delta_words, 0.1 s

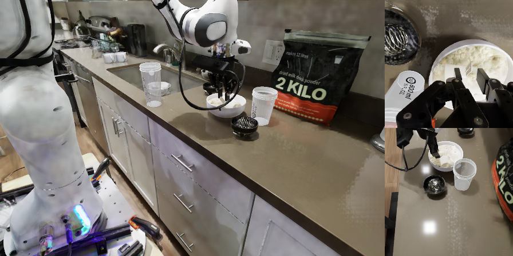R 124 311 774, 10 98 15, -71 -4 70, 30. Camera 415, 0 51 86, 100 0 0

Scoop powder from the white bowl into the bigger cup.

R left 3 down 17 tipaway 2 cw 1 open 1
